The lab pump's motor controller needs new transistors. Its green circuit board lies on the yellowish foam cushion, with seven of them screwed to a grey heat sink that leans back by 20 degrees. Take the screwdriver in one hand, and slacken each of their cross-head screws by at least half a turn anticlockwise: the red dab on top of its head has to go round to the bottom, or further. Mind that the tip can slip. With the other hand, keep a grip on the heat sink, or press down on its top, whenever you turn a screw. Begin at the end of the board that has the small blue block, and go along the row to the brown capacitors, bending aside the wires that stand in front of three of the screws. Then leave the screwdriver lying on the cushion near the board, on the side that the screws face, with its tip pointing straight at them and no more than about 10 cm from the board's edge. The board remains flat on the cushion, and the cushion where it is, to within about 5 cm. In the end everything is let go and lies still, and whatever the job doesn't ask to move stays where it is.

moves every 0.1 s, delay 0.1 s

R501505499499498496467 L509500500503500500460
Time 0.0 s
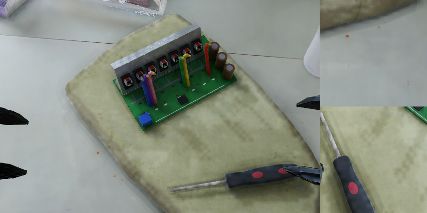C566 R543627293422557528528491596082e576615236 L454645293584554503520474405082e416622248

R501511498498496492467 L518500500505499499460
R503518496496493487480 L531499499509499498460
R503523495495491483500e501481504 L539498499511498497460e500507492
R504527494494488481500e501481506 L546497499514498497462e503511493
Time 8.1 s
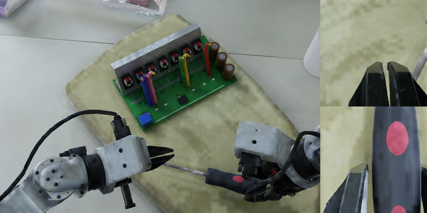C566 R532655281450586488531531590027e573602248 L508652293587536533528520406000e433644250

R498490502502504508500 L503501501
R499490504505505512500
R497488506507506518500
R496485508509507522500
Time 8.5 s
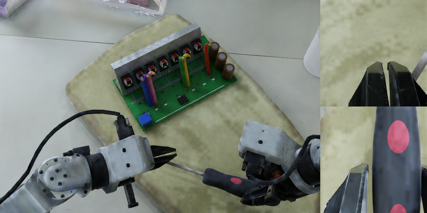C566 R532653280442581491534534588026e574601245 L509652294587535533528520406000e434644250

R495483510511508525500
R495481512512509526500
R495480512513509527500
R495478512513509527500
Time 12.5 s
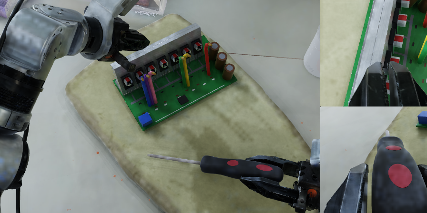C566 R530641285406511531533532589026e576606235 L498640336563569537566479428000e453610281

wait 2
R498496500503502499490 L500502501
R495493500507505498490 L500504501
R490488499512508497490 L500507502
R486485499515509495490 L501510502
R482485500517510494490 L500514502
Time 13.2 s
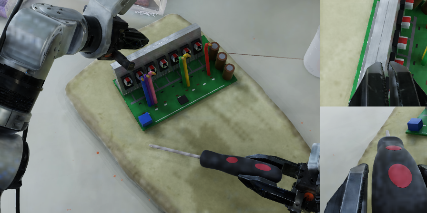C566 R529639286409512541542524587026e576603233 L497640337562568538566480428000e453611281

R479486502518511494490 L501516501499501500500
R476491504517511494490 L501514501
R476494507515511493490 L501511500
R476498507513511494490 L501511499
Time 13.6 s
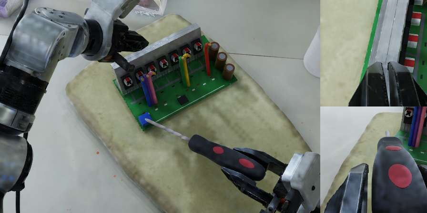C566 R523636288418511557557503582026e576601232 L497644338563568538566480428000e454612281

R475500507511510494490 L501511498
R477501506509509495490 L501511497498501500500
R479502504507508495490 L501510497
R480503503505508496490 L500511496497500501500
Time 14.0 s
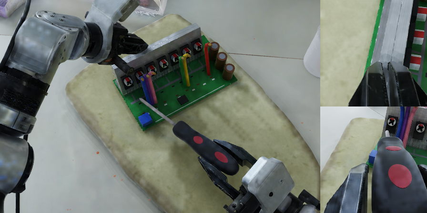C566 R516637291428511569568490572026e576606233 L497646338563568538566480427000e454613281

R479503503505508497490 L500512495496500501500
R485501501504504498490 L500514494496500502500
R491500499503501498490 L499517493495500502500
R496498498 L498521491494500503500
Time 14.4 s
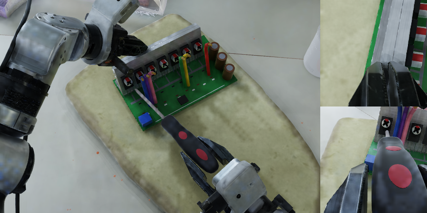C566 R511639293436511576574485565026e576612235 L497647338563568537566479427000e454613281

R495496497 L497524490492499503500
R494495497502498501490 L497527488491499503500
R494496497502498501490 L496529487490499503500
R496497498 L496529486490499504500
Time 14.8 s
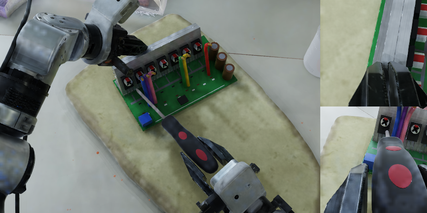C566 R511638293436511576574484565026e576612235 L497647339563568537565480427000e454613281

R498498499 L495531486490498504500
R499498499 L495531486490498504500
L495530485490498504500
L495530485490499504500
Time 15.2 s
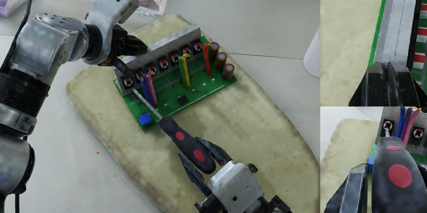C566 R510638293435510575574484566026e576613235 L497647339563568538565480427000e454613281

L496530485490499504500
L496530485489499503500
L495530485489498503500
L495529485490499503500
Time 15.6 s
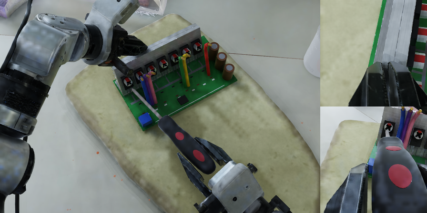C566 R510638293435510575574484566026e576613235 L497647339563568538566480427000e454613281

L496529485490499504500
L497530485489499504500
L495530485489498504500
L496529485489498503500
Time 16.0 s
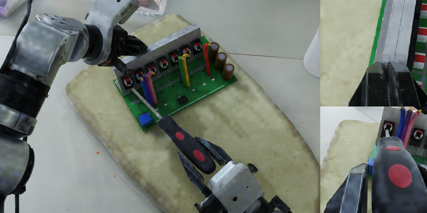C566 R510638293435510575574483566026e576613235 L497647339563568538565480427000e454613281

L496529485490499503500
L495529485489499503500
R499501502489505513490 L495533483488499504500
R498501503479511527490 L494537481487498504500
R497501504471517537490 L493539480486498505500
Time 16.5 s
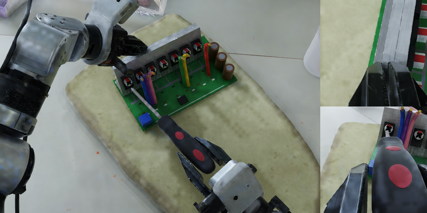C566 R510637293436508577576493564026e576614235 L497647339563568538565480427000e454613281

R497502503470518538490 L492543478485498505500
R497502503470518538490 L492546477484497506500
R497502502470517538490 L492548475483497506500
R497502501478512528490 L492546475483498506500
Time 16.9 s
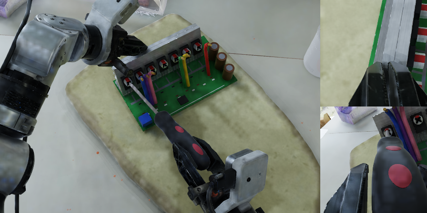C566 R509637295451509587578548539026e573623235 L497647339563568538565480427000e454613281

R498502500485508518490 L493544476484498505500
R499502499493503508490 L493545476484498505500
R498502498496501504490 L493544476484498506500
R498501498 L493544476484498505500
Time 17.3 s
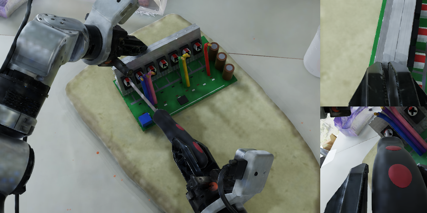C566 R509637296458513590569569522026e571629235 L497647339563568538565480427000e454613281

R498501498 L493545476484498505500
R498501498 L493544476484498505500
R497501498 L493544476484498506500
R498500498 L493544476484498506500
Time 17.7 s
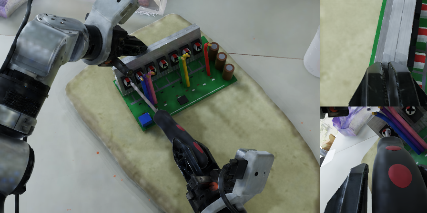C566 R509638296458514590569569521026e571629235 L497647339563568538565480427000e454613281

R498500499 L493544476484498505500
L493544476484498505500
L493544476484498505500
L493544476484498506500
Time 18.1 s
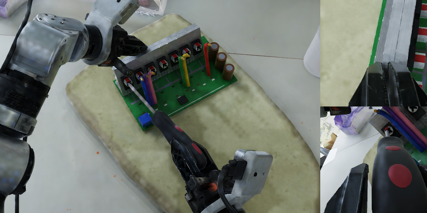C566 R509638295458514589568570521026e571629235 L497647339563568538565480427000e454613281

L493544476484498506500
R500501500 L493544476484498506500
R500502499501501499490 L493544476484498505500
R500502500 L493544476484498505500
R500502501 L493544476484498505500
R500502502 L493544476484498506500
R500502503 L493544476484498506500
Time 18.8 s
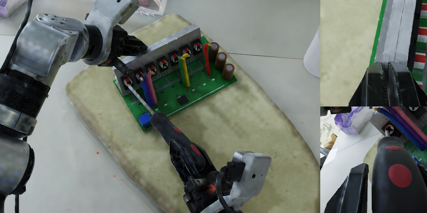C566 R508638295458514590568570521026e570630235 L497647339563568538565481427000e454613281

R500502504 L493544476484498505500
R499502504 L493544476484498505500
R500502504 L493544476484498505500
R500502503 L493544475483498505500
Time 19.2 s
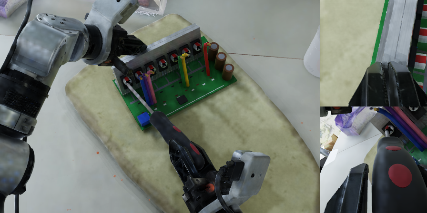C566 R508638295458513590568570521026e570630235 L496647339562568539566481427000e454613281

R501502503 L494544475483498505500
R501502502 L493544475483498505500
R501502502 L494544475483498505500
R501502502 L494544475484498505500
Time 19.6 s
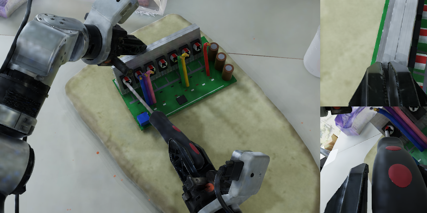C566 R508638295458513590568570521026e570631235 L496647339562568539566481427000e454613281

R501502502 L494544475484498505500
R501502502 L494544475484498505500
R501502502 L494544475483498505500
R501502502 L494544475483498505500
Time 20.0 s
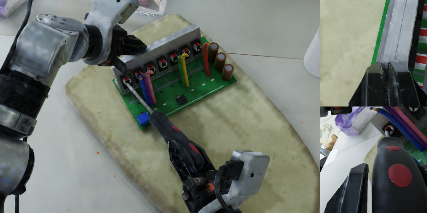C566 R508638296458513590568570521026e570631235 L496647339562568539566481427000e454613281

R501500499500501499490 L494544475483498505500
R501497495499502499490 L494544475483499505500
R502497496 L493544475483499505500
R501496497 L493545475484498505500
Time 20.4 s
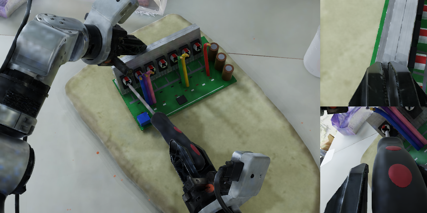C566 R508638295459515590569570519026e570631235 L496647339563568538566480427000e454613281

R502498500 L493544475484498506500
R502499500 L494544475484498506500
R501499501 L493544475483498505500
L493544475483498505500
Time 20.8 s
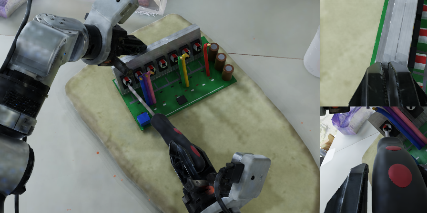C566 R508638295459515590569570519026e570630235 L496647339563568538565481427000e454613281

R500499502 L494544475483498505500
R500500502 L493544475484498506500
R500500503 L493544475484498506500
R499500503 L494544475484498505500
R499500503 L493544475483498505500
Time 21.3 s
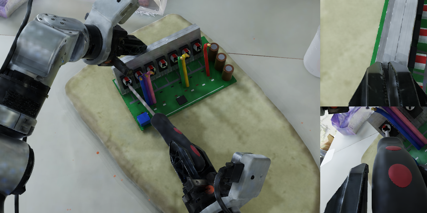C566 R508638295460515590569570519026e570631235 L496647339562568539566481427000e454613281

R499501503 L493544475483498505500
R500501503 L493544475483498505500
R499500502 L493544475483498505500
L493544475483498505500
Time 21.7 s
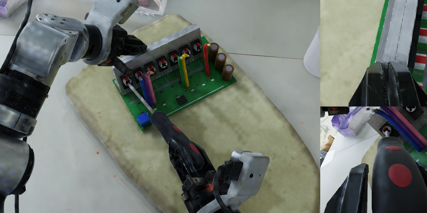C566 R508638295460515590569570520026e569631235 L496647339562568539566481427000e454613281

L493544475483498505500
L493544475484498505500
L493544475484498505500
L494544475483498505500
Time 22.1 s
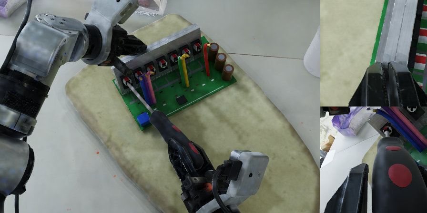C566 R508638296459514590569570520026e569631236 L496647339563568539566481427000e454613281

L493544475483498505500
L493545475483498505500
L494544475483498505500
L493544475483498505500
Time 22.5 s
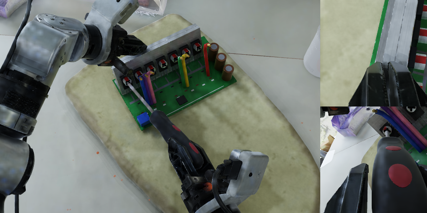C566 R508638296460515590569570520026e569631236 L496647339563568539566481427000e454613281

L493544475483498505500
L493544475484498506500
R500500501 L493544475484498506500
R499501502 L493544475484498505500
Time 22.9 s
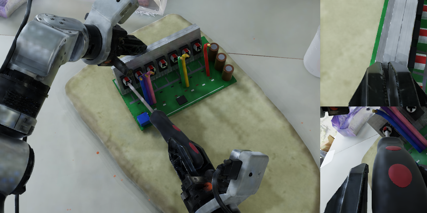C566 R508638296460515590569570520026e569631236 L496647339562568539566481427000e454613281

R498501503501500498490 L493544475483498505500
R498501503502499497490 L493544475483498505500
R499501502509495487490 L493545475483498505500
R499501501515492479490 L493544475483498505500
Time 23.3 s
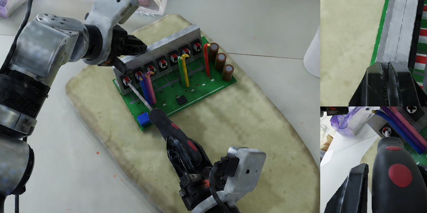C566 R507638297459514590571567521026e569631237 L496647339562568539566481427000e454613281

R498500500521489471490 L493544475483498505500
R499500500523487467490 L493544475483498505500
R499500500525486464490 L493544475483498505500
R498501499525486464490 L493544475483498505500
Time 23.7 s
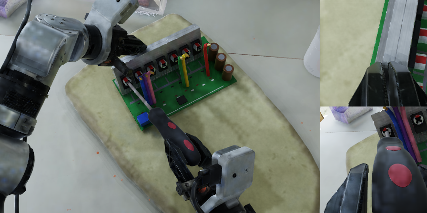C566 R506638297450510586583533544026e572625238 L496647339563568539566481427000e454613281

R499501499525487465490 L493544475483498505500
R499501499525487464490 L493544475484498506500
R500502500525487464490 L493544475484498506500
R499502499525486464490 L493544475484498506500
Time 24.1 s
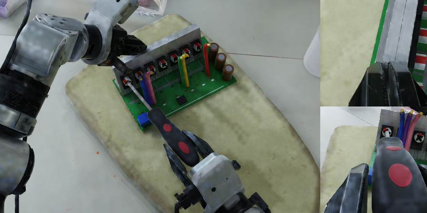C566 R505638296440510579577481561026e574618240 L496647339562568539566481427000e454613281

R500502499525487464490 L494544475483498505500
R500502499525487464490 L494544475483498505500
R501503500525487464490 L493544475483498505500
R501503500525487464490 L493544475483498505500
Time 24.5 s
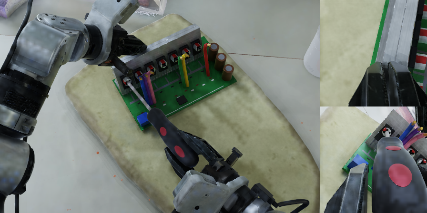C566 R505639295432517571547436560026e575613242 L496647339562568539566481427000e454613281

R502502501521489471490 L493544475483498505500
R502502501517492477490 L493544475484498505500
R502501502507498491490 L493544475484498505500
R502500502499502501490 L494544475484498505500
